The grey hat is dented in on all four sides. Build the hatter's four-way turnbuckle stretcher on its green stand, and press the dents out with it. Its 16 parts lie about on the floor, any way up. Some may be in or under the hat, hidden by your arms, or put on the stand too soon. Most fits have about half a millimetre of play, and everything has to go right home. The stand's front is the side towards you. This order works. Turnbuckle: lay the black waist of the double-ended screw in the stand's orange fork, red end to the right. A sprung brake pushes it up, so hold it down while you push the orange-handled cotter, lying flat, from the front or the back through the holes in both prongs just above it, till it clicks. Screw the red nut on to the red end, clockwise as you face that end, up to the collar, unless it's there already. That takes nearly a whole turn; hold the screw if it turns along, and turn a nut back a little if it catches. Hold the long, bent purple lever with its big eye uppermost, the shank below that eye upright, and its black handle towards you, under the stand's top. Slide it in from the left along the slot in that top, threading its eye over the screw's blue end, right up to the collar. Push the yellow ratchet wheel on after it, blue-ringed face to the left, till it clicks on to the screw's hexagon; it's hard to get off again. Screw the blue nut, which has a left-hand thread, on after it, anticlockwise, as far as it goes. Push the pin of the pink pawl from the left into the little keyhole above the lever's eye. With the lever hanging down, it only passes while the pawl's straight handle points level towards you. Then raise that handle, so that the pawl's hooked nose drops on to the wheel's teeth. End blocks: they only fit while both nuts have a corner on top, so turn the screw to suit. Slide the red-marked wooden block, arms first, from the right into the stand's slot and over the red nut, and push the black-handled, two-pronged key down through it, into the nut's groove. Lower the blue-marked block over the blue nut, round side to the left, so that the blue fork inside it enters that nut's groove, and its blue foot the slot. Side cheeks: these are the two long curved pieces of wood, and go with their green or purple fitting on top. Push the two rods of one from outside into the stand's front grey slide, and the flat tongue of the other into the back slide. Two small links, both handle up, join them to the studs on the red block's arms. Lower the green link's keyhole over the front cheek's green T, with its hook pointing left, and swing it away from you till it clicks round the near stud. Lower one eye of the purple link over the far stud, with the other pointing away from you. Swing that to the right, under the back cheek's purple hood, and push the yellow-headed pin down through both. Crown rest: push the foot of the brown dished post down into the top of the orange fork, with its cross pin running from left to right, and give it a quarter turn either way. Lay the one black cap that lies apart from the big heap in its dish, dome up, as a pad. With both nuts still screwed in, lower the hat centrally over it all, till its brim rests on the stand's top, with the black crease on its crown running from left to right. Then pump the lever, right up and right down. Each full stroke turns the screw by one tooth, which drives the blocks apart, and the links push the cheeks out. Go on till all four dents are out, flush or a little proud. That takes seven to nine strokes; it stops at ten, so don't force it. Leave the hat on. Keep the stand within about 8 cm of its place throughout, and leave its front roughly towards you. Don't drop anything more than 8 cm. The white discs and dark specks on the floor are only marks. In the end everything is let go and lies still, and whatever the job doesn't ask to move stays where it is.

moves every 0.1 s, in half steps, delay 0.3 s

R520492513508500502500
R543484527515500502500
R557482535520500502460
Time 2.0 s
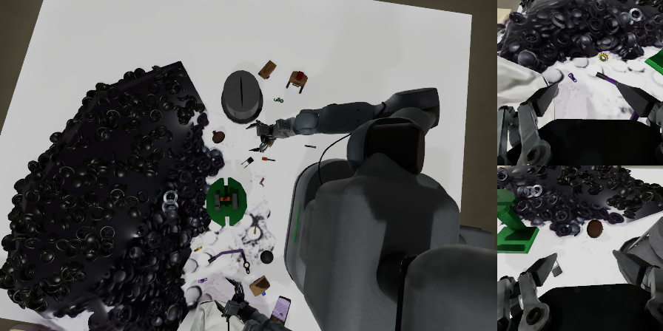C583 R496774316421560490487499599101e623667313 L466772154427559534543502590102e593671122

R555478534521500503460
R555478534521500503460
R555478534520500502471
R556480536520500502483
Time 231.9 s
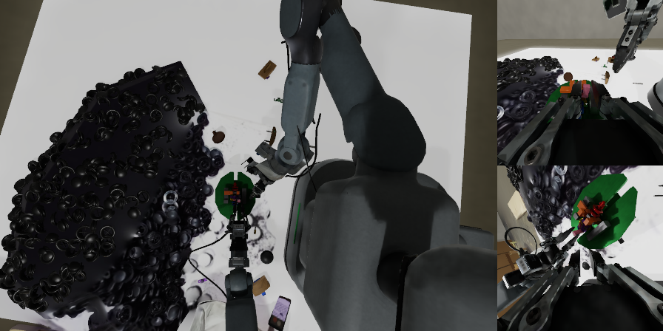C583 R502738250459577450548564560017e534621357 L489743250498525597600501502019e499658114

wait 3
R511508524501508497500
R519516549503514493500
R529522564504516491540
R526520564504516491540e581490520
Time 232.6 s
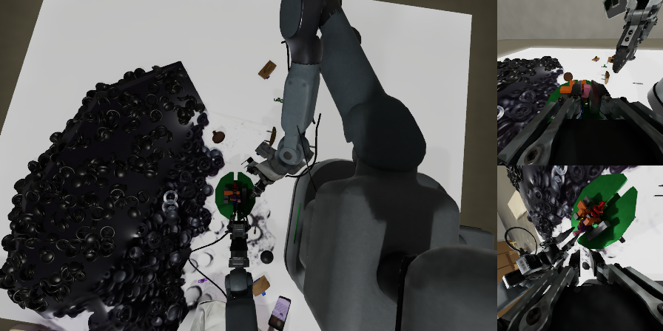C583 R502738251459577451549564559017e536621357 L489743250498525597600501502019e499658114

R523520566505516492540e584490518
R523522566504516491540
R524522568504516491540
R523522570505518492529
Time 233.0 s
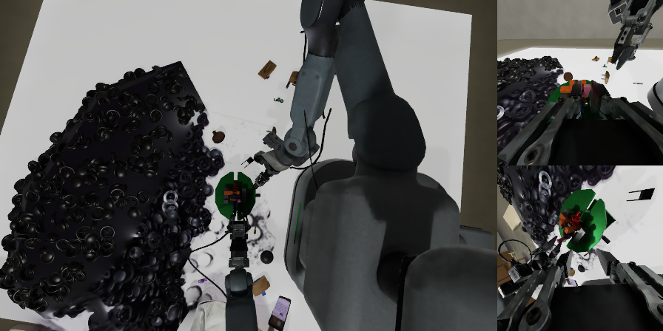C583 R507742263459580457559559555053e548619360 L489743250498525597600501502019e499658114

R525522569505516492513
R524522568504516491500
R522522569505516492500
R522522569505516492500
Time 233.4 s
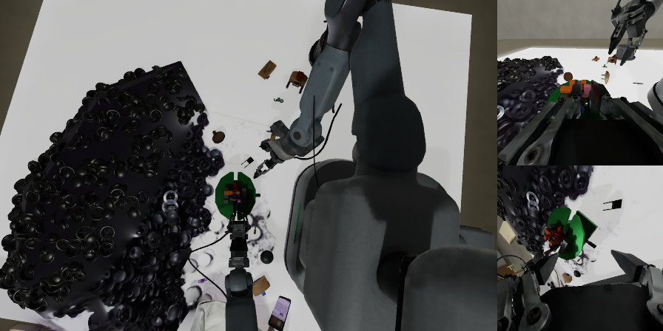C583 R513746276460584463569554548099e562616362 L489743250498525597600501502019e499658114

R527522568504516491500
R525520569505518492500
R524522572506518491500
R527522568505516490500
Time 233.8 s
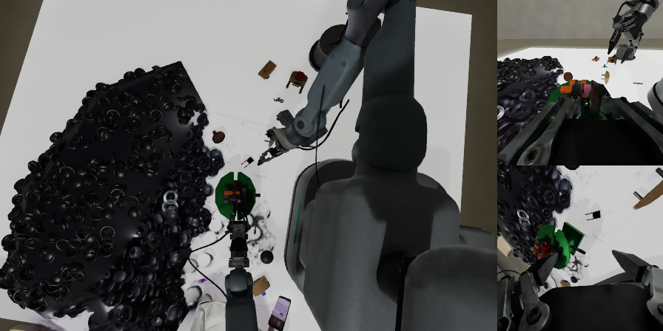C583 R518750289461587470577549541100e574614362 L489743250498525597600501502019e499658114

R522520569505516492500
R521520570505516492500e522488493
R523522570505516492500e514488496
R525520569505516492500
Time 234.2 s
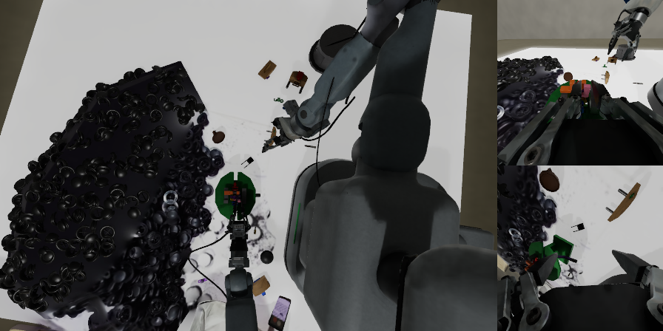C583 R524754302464590477584542533100e585612360 L489743250498525597600501502019e499658114

R528520570504516491500
R526520571504516491500
R524522572505516492500
R524522572506516491500
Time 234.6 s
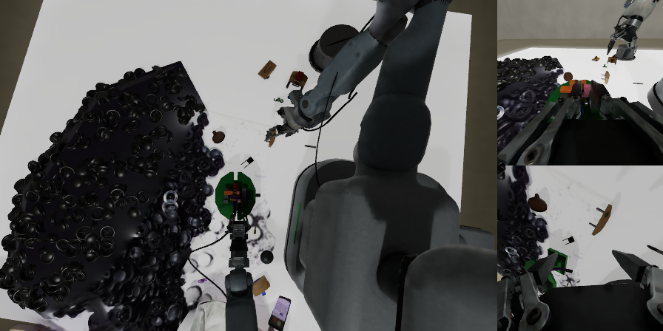C583 R529758314467593483590536524100e589611359 L489743250498525597600501502019e499658114

R524520572506516491500
R525520569505516492500
R524520572505516492500
R526520571505516492500
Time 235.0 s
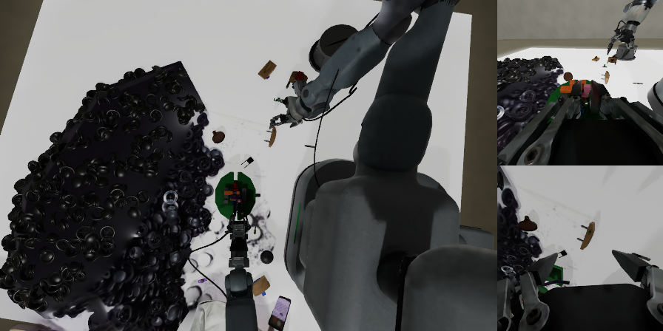C583 R534762328472595488595529514100e591610358 L489743250498525597600501502019e499658114

R528520570505516492500
R528520570505516490500
R526520571505516490500
R525520569505516492500
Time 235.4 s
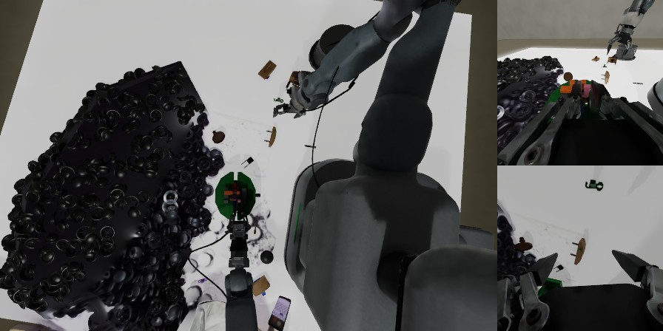C583 R539766341476597494597524503100e592610358 L489743250498525597600501502019e499658114

R529520572505516492500
R528520570505516492500
R522520572505516492500e541538483
R525520569505518492500e539542483
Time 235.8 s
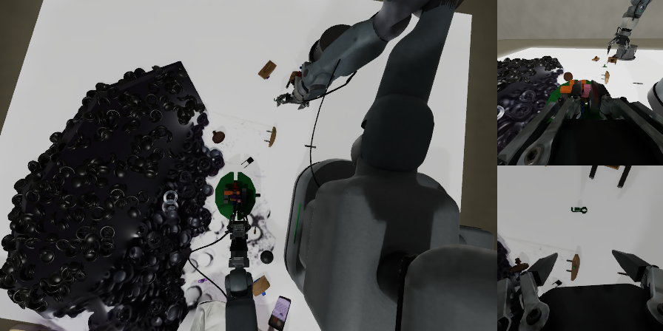C583 R545770354483599499598517493100e594613357 L489743250498525597600501502019e499658114

R523520570505518492500
R525520569505516492500
R526518571505516492500e521544484
R528520567504518491500e525552480
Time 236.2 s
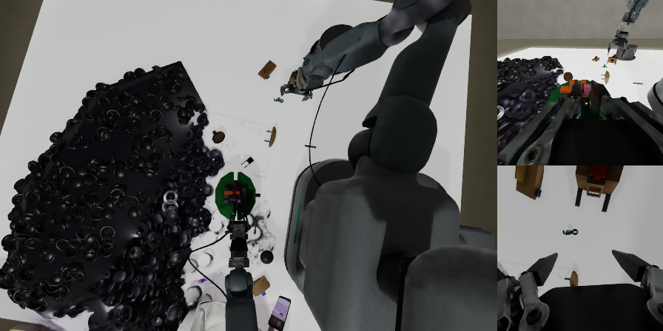C583 R550774367489599503598511482100e601620354 L489743250498525597600501502019e499658114

R525520569505518492500
R519518568505516492500
R516512544504510495500e518546479
R514510536502508496500e527552471
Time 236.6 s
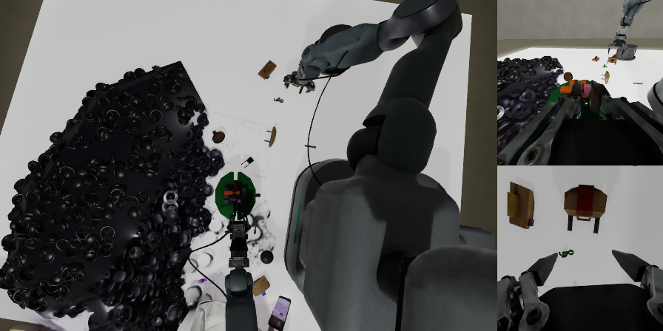C583 R556778380496600506596505471100e604628351 L489743250498525597600501502019e499658114

R513512532501512497500
R507508541503510498500
R510510531502508496500e510542479
R513514520501506497500e515552472
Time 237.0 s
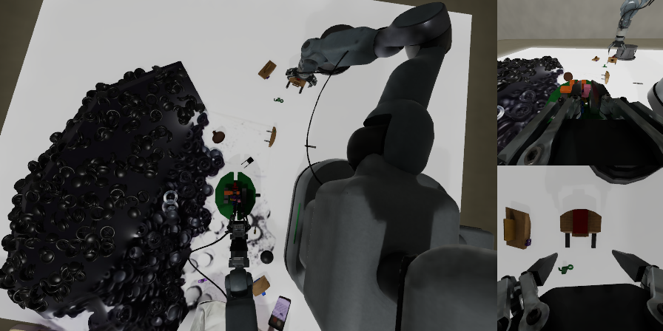C583 R559781388501600508593502464100e607637348 L489743250498525597600501502019e499658114

R501514513
R500510514
R505510511502502499500e505538478
R507512507e509544473
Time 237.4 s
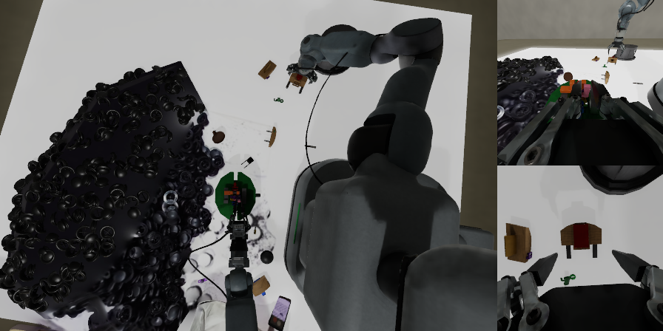C583 R561783394504600509592500460100e608644345 L489743250498525597600501502019e499658114

R500512504500506500500
R499508513
R501506509
R506504501e502512492
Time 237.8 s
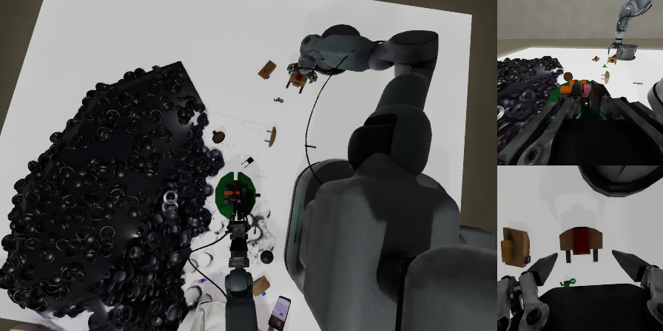C583 R562785395504599509591500459100e609650341 L489743250498525597600501502019e499658114

Re504512491
hold
hold
hold
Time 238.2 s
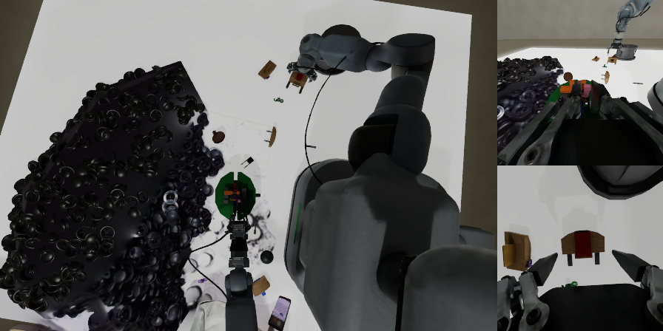C583 R562786397505599510591500458100e608652341 L489743250498525597600501502019e499658114

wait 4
R499516506500500500493
R499530510500498500493
R502524506500500500495
R503520505
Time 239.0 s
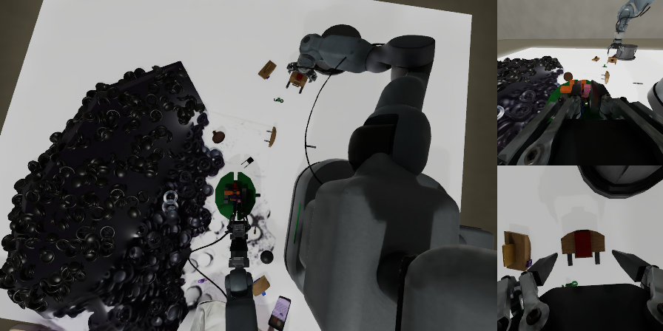C583 R562786397505599510591500458099e608653340 L489743250498525597600501502019e499658114

R502520506
R500522504501498502500e492522491
R502514503e496516490
R500510500
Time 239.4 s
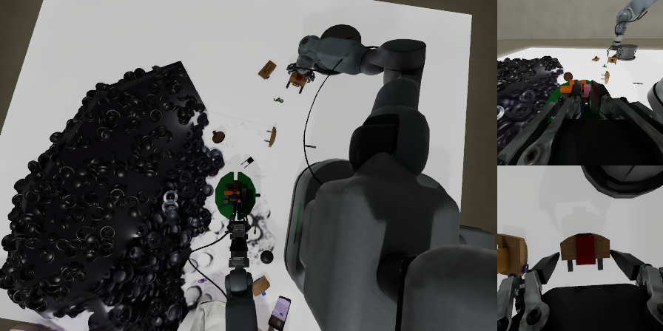C583 R562791398505599510591500458094e605657340 L489743250498525597600501502019e499658114

R498510504
R498514501
R500512500
R501510502
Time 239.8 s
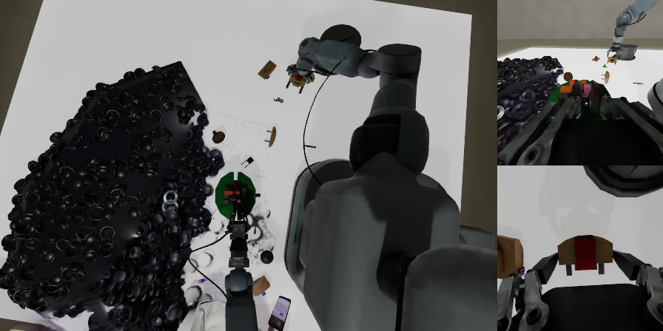C583 R562794399504599510591500459094e604660338 L489743250498525597600501502019e499658114

R499512503
R500508500500500500460
R500504500500500500460
R500500500500500500460
